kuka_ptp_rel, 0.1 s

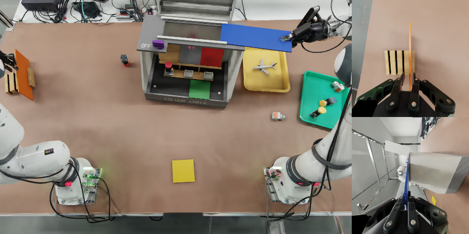R joints 11 28 -38 -105 76 52 -50, 511 -440 364, -26 97 -2, 2 -1 -100, 5. L joints 16 29 22 -101 -15 128 25, 530 914 143, 1 1 -100, 33 -94 0, 26. Camera -88 16 1042, 35 1 -94, 0 -100 -1

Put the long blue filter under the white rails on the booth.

R: PTP_REL {A1 -0.07, A2 0.20, A3 0.19, A4 0.37, A5 0.01, A6 -0.12, A7 0.07}
R: GRIP(0.0)
